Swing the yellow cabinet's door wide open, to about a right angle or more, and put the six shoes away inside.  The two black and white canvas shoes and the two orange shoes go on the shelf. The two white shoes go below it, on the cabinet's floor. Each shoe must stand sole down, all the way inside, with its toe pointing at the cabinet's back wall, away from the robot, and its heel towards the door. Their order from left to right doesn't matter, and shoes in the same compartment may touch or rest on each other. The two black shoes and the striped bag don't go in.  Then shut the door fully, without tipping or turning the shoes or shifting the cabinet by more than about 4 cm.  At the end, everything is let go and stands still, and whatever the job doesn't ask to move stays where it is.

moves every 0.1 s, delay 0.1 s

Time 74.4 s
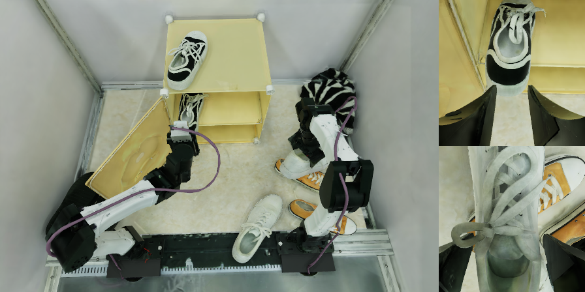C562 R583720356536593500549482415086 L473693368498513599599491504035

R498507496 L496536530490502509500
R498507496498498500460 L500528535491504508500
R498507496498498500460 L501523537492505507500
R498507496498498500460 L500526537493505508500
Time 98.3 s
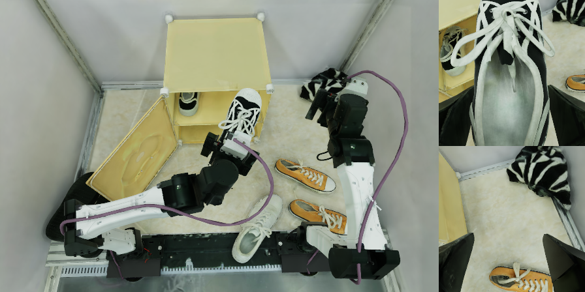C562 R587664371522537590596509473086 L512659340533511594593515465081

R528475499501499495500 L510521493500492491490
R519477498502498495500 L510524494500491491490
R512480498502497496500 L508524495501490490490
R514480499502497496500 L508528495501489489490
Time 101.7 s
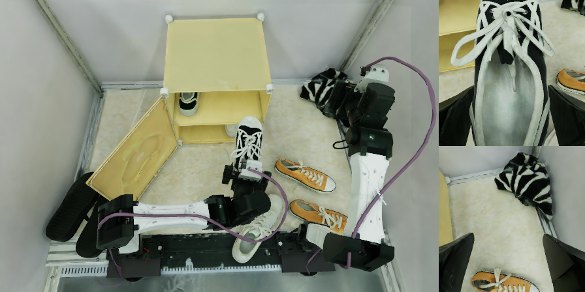C562 R598656372523536591597502475086 L523692336516511598599501484081

L497493500
L497493500
L497493500
L497493500
L497493500
L497493500
L498494500
L498494499
L498494499
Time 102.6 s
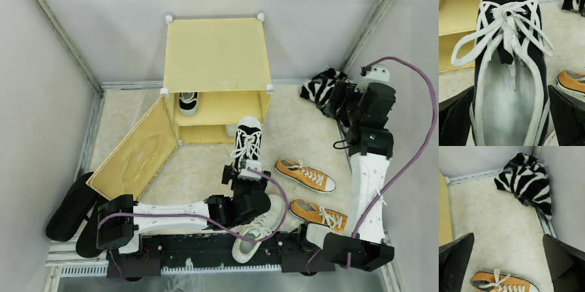C562 R598656372523536591597502475086 L522691337515510598599500485081

L498494499
L499494499
L499494500
L499495499
L500495499
L499495499
L499495499
L499495499
L500495499
L499495499
L500495500
L500496500
L500496500
L500496500
L500496500
L500496500
L500496500
L500496500
L500497500
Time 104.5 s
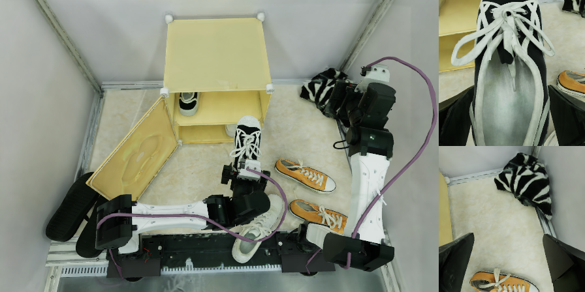C562 R598656372523536591597502475086 L522691336515510598599500485081

L501497500
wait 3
L505501510
L509504521499499500490
L513508534498498500490
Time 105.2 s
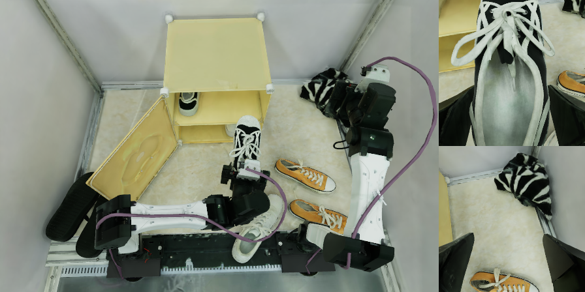C562 R598656372523536591597502475086 L522690337515510598599500485081

L519512544497498500490
L522519546496500501490
L524524545496501502490
L525523544496503502490
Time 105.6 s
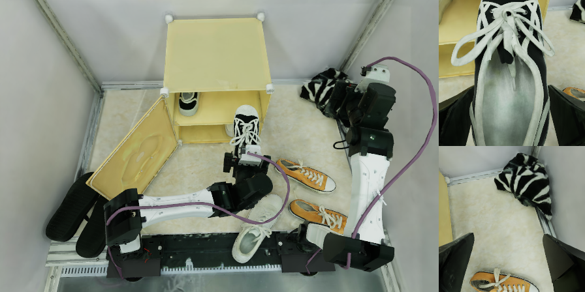C562 R598656372523536591597502475086 L523690348509511599600498492081

L525518541497503501490
L523514544497502500490
L520513546
L519511541498502500490
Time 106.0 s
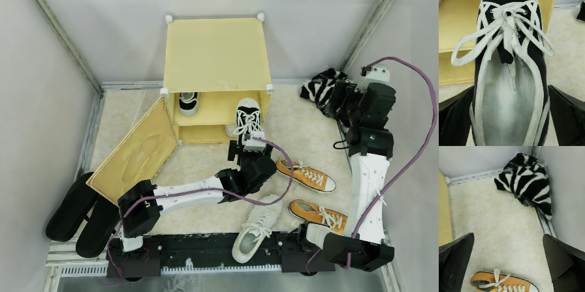C562 R598656372523536591597502475086 L527694360506514599600498494081

L516514543498501501490
L516514545
L516514540499502502490
L513518543498501503490
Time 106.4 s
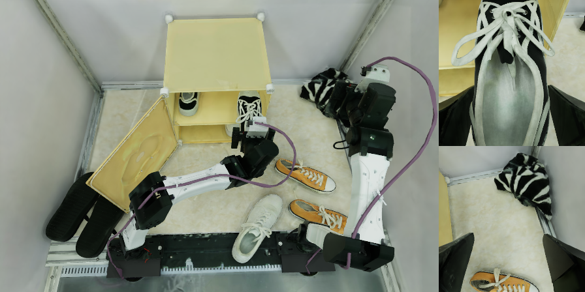C562 R598656372523536591597502475086 L529694373503514599600497497081

L513519545498501503490
L512524537496501502490
L508531527494502502490
L504535515492502503490
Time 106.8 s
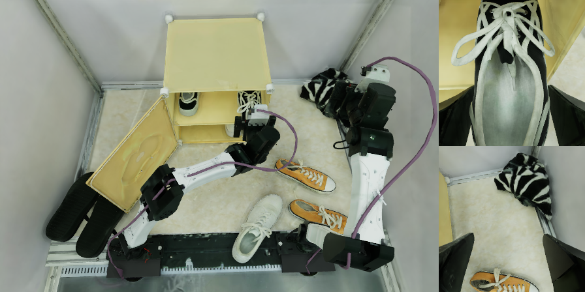C562 R598656372523536591597502475086 L530697384499515599600498501081

L505535508492502501490
L507527506494502499490
L507521506496502499490
L507516507497502498514
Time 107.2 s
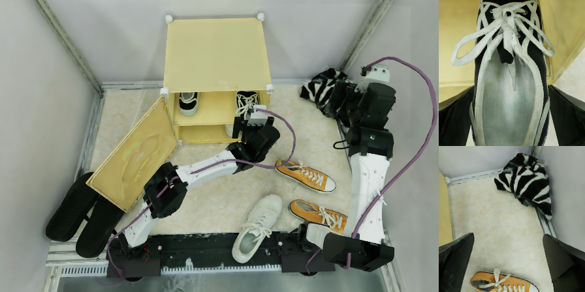C562 R598656372523536591597502475086 L529703385498520598600501502081

L507513508498502498506
L507511499498502498506
L505514489
L502517473497502501500
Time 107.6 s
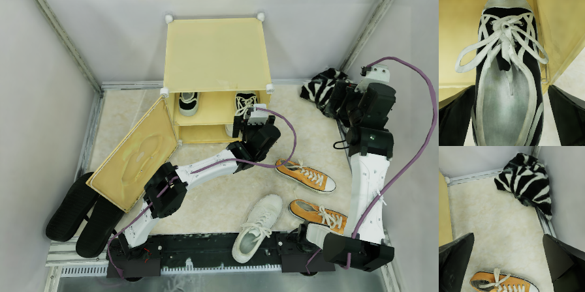C562 R598656372523536591597502475086 L530701385498520598600498502085

L500516461497501502500
L500515463497502503500
L499512460497501503500
L495515460497500504500
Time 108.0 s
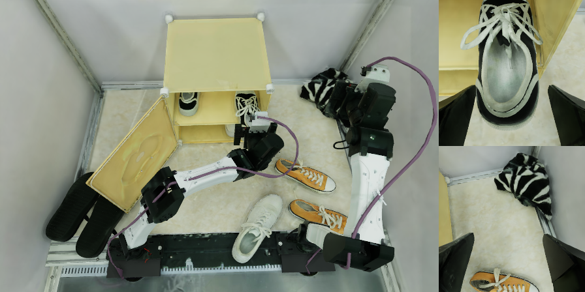C562 R598656372523536591597502475086 L531699376499518598600496502085

L492522470496500506500
L493524473495500507500
L493524479495500507500
L491526486495500508460
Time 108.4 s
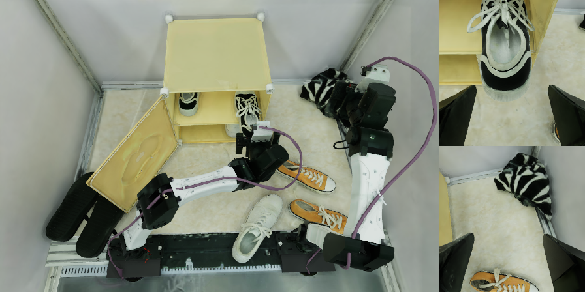C562 R598656372523536591597502475086 L532697367499517599600493503085

L492525490495500507460
L493525493495501507460
L494525495495501507487
L495525507495502508491
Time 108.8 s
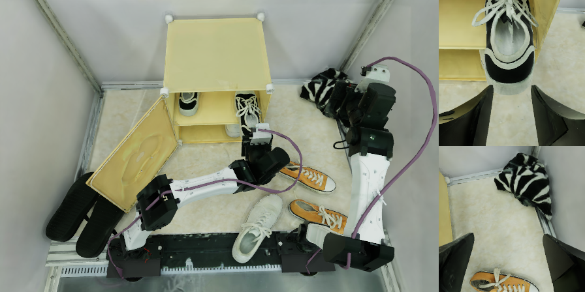C562 R598656372523536591597502475086 L531697365497517598600493504043

L495525518495502508500
L496525532495502507500
L498525543495503507500
L502525550495504506500
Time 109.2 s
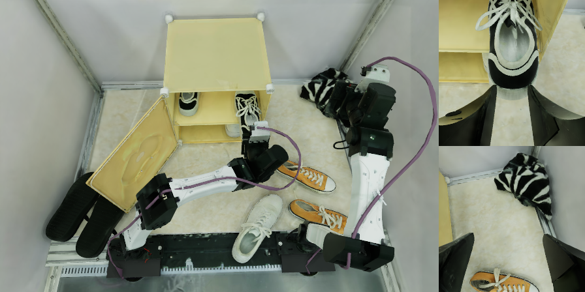C562 R598656372523536591597502475086 L530697367496517598600494505035

L504530554495504507500
L504536554496504509500
L504537553496504509500
L504538550499505509500
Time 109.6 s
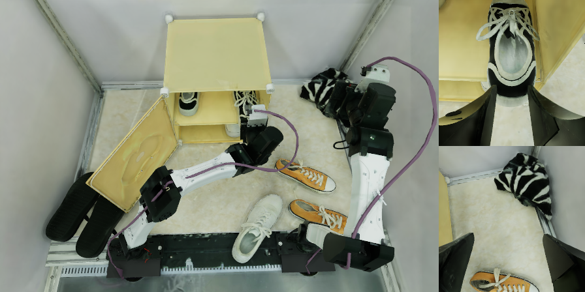C562 R598656372523536591597502475086 L529694382495516599599492506035

L504539549502505509500
L502539545503505509500
L502540543503504509500
L501539534500504509500
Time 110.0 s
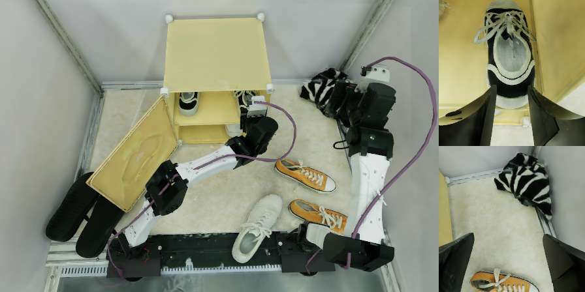C562 R598656372523536591597502475086 L530694391495510599599491505035

L501539526498504509500
L500537507496504509511
L499535493495504509511
L497534478495504509509
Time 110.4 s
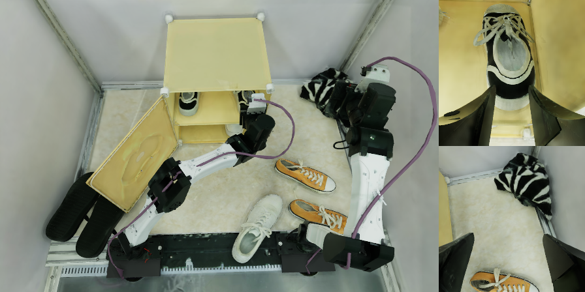C562 R598656372523536591597502475086 L530694396495506600600492505041

L495531464495504509500
L494518456496503507500
L497506452497504503500
L498503452497505501500
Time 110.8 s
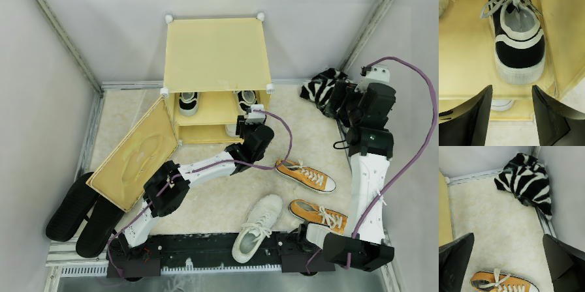C562 R598656372523536591597502475086 L528700389495509600600498505045

L497509453496505501500
L497517467496504503500
L500523466493507504500
L503528463491510504500
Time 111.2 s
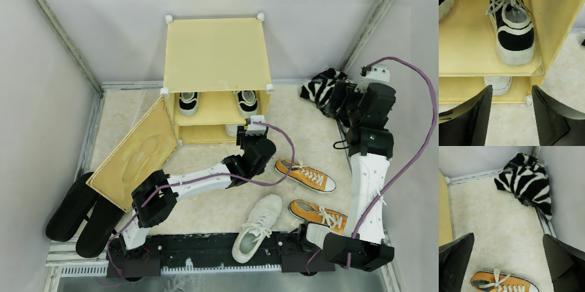C562 R598656372523536591597502475086 L528693375498507600600493502045

L504530456488513505500
L505526463490512504500
L506527461488514505500
L505533460487515506500
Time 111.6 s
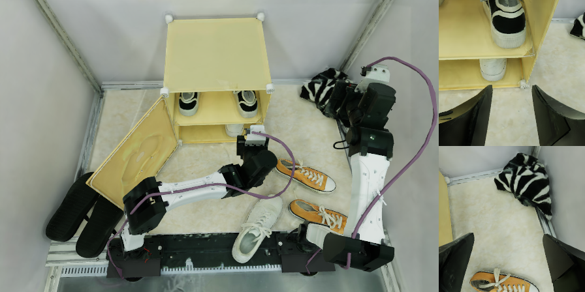C562 R598656372523536591597502475086 L529691363506510599599490495045

L505539453484517508500
L506539460486516508500
L504539458485516509540
L501542457484516511540
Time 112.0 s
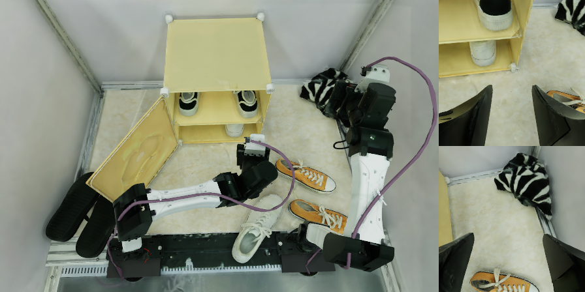C562 R598656372523536591597502475086 L531691352516517597598487486050

L499545451483517512529
L500542459485515511500
L498543458485515512500
L496544457484514513500
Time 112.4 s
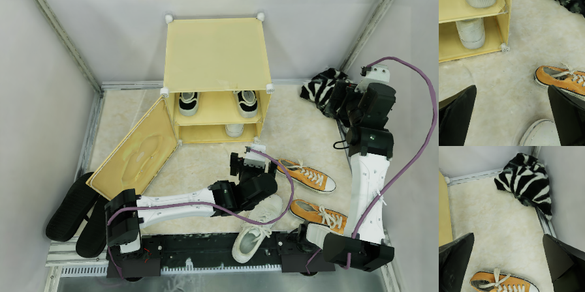C562 R598656372523536591597502475086 L532692341526524593596488476085

L494547450482516515500
L493547443481517515500
L490547443481517516500
L488547444481516516500
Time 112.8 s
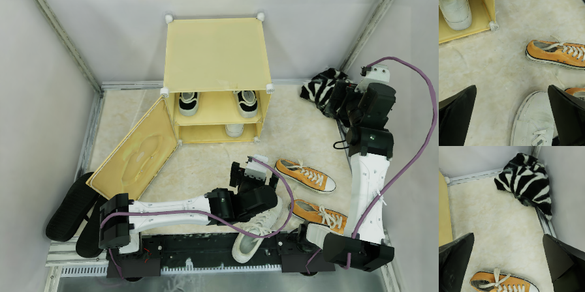C562 R598656372523536591597502475086 L532695328537536586593488465085

L488545458484512515500
L487546457484511515500
L487545455484511516500
L486544448483513516500
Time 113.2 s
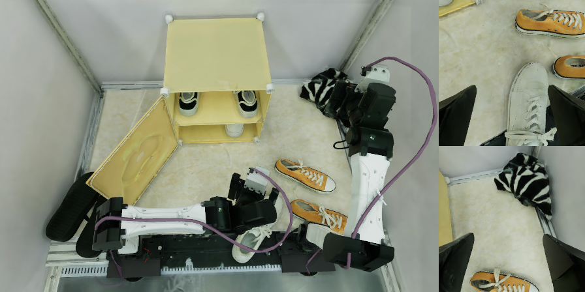C562 R598656372523536591597502475086 L531699316543546578590489457085

L488539456486511514500
L487535457486510513500
L487534456485509512500
L487535451484510513500
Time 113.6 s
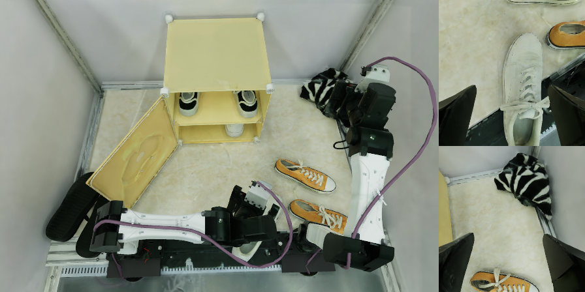C562 R598656372523536591597502475086 L530704304546556569586490450085

L488531457486509512500
L489531462487508511500
L490529467489506510500
L491529469489506510500
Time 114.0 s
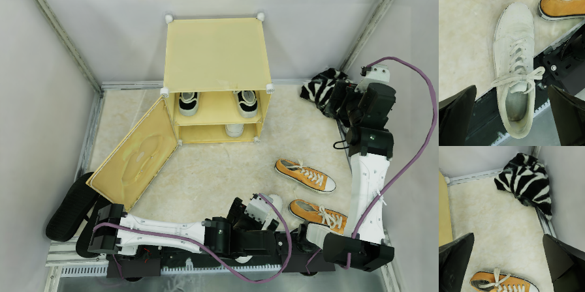C562 R598656372523536591597502475086 L529707293548563561583490445085

L491529470490506510500
L491529475491505510500
L492528481492504510500
L492530486494503510500
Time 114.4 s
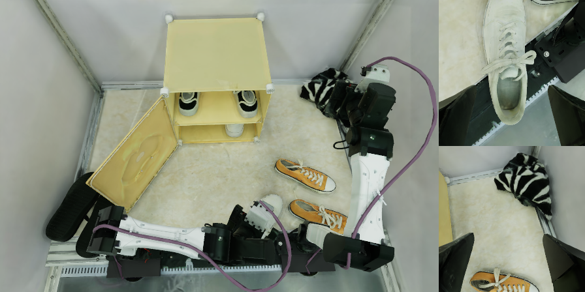C562 R598656372523536591597502475086 L529709286550566556581487443085

L492532490495502510500
L493535492495502510500
L493538492495503510500
L493541493496503510500
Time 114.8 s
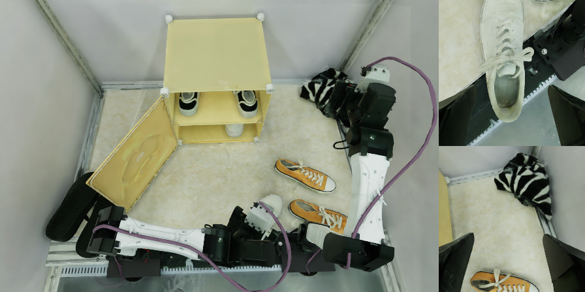C562 R598656372523536591597502475086 L529709285551567555581485443085

L492541493496503511500
L491539493496503511500
L492536493496503511500
L491536494496503511500
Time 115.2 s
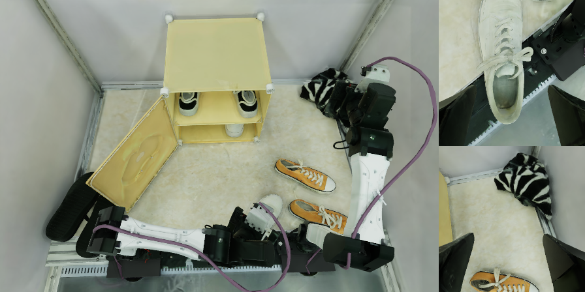C562 R598656372523536591597502475086 L529710285551567554580485443085

L491537494496503511500
L490537494496502511500
L490536494497502512500
L490536494497502512500
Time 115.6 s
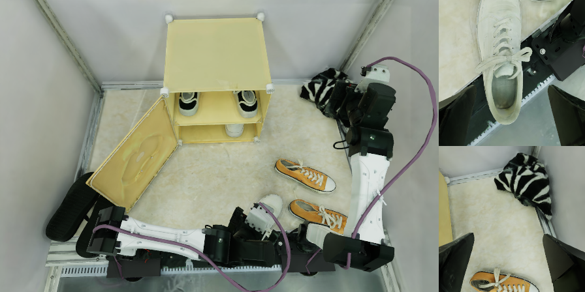C562 R598656372523536591597502475086 L530711285552567554580484443085

L490536494497502512500
L490536494497502512500
L490536494497503512500
L490536494497503512500
L490533495497502511500
L491528496497502509500
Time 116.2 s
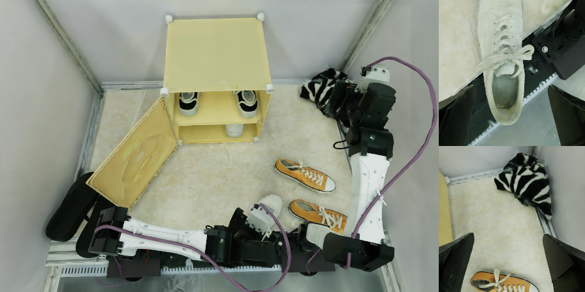C562 R598656372523536591597502475086 L529713284550568553580486442085

L491525496497502509500
L491525496497502509500
L492524496497502508500
L491524497498502508500
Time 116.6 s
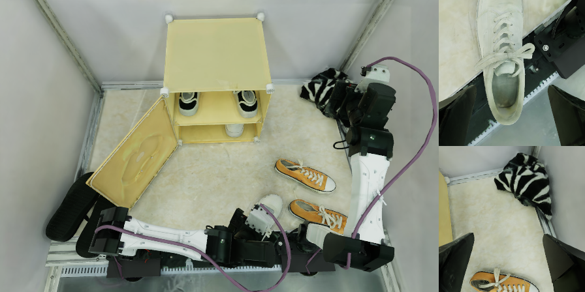C562 R598656372523536591597502475086 L529713284550569553580486442085

L491524497498502508500
L491524497498501508500
L492523497498501508500
L493522497498501508500
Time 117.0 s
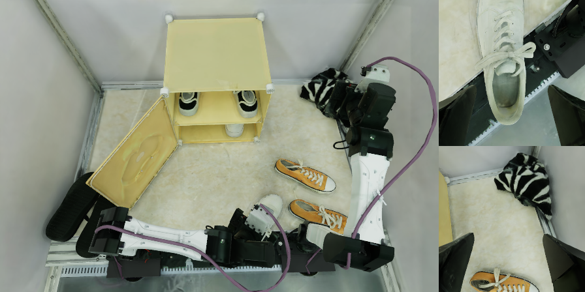C562 R598656372523536591597502475086 L529714284550569553580486442085

L493522497498502508500
L493522497498502508500
L492522497498502508500
L493522497498502508500
L493522497498502508500
L493522497498502508500
L493522497498502508500
L493522497498502508500
L493521498498501507500
L493517499499501506500
L494509499499500504500
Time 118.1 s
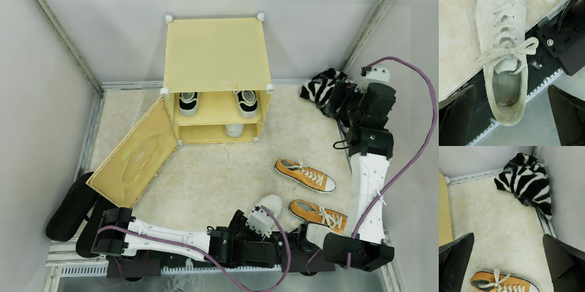C562 R598656372523536591597502475086 L528718283548572551580488441085

L496503500
L497502501
L497502501
L498502501
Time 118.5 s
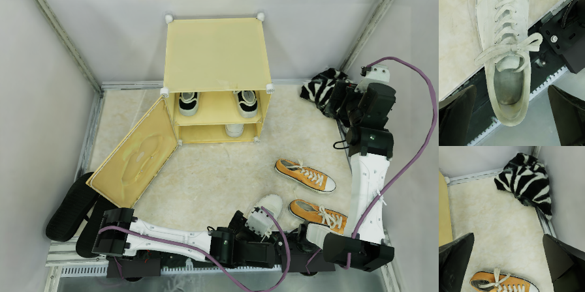C562 R598656372523536591597502475086 L528719283547573550580489441085

L498502500
L498502501
L498502501
L498502501
L498502501
L498502501
L499511502500500503500
L500521503501499505500
L501532504501499507500
L502538505501499507500
L503539506501499506500
L504536507501499505500
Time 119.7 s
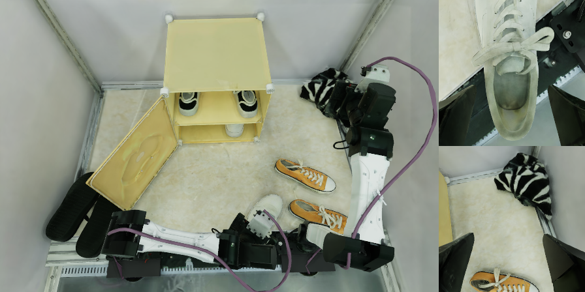C562 R598656372523536591597502475086 L527729283541576551581496441085

L506530508501498504500
L506527508501499504500
L504517506
L504508505
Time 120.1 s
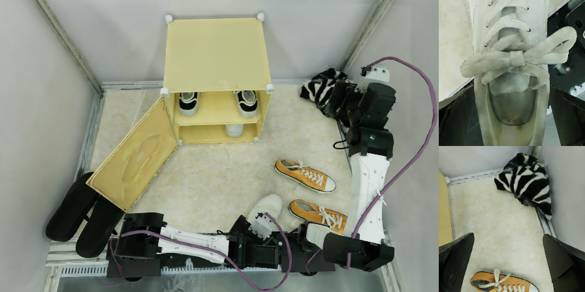C562 R598656372523536591597502475086 L528738284536577552582501442085

L501504504
L500504503
L500504503500500501460
L500504503500500501460
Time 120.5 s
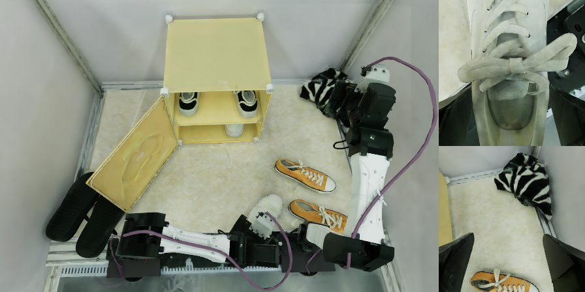C562 R598656372523536591597502475086 L529739284536577552582501442085

L500504503500500501460
L500503503500500501460
L500503502500500501460
L500503502
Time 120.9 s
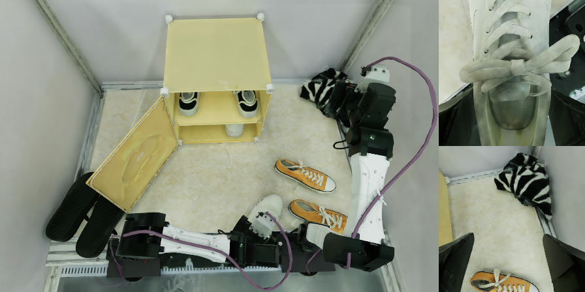C562 R598656372523536591597502475086 L528739285536577552582501442075

L499492501501500500490
L497481499503500499490
L493465499504499498490
L490449500506498496490
L483446515507493495490
L481445528508489493490
L484447541508485489490
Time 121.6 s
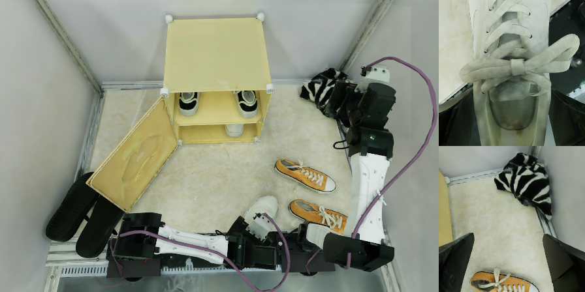C562 R598656372523536591597502475086 L524737284531579553581506442075

L482454550509483488490
L477463556510481490490
L472470556511480492490
L480473543511485492490
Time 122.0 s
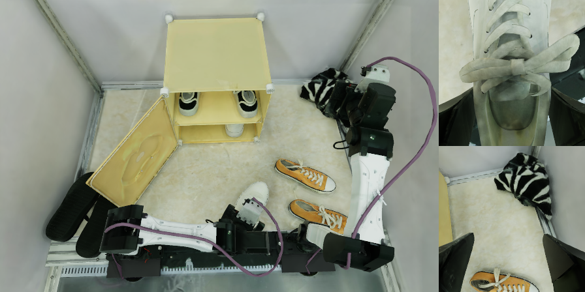C562 R598656372523536591597502475086 L516730294527578557588504453075

L480473540511485492490
L477472540511485491490
L473471545511483491490
L477471542511484491490
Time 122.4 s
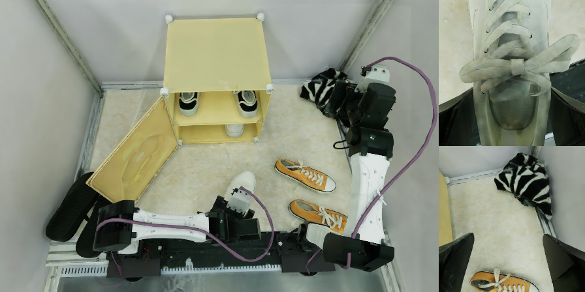C562 R598656372523536591597502475086 L509730302519577561593505463075

L476471541512484492490
L473474539513484492490
L466476542513482493490
L472476538512484493490
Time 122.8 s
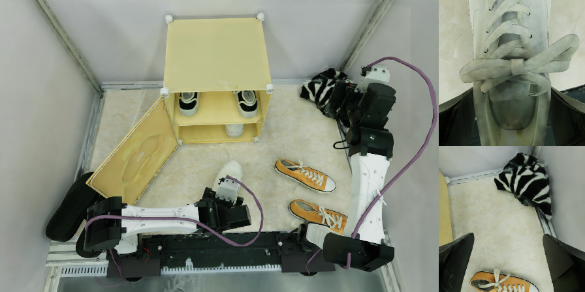C562 R598656372523536591597502475086 L500729310513576564597505475075

L475474536513485493490
L477476531513487494490
L476478528513487495490
L477478528513487495490
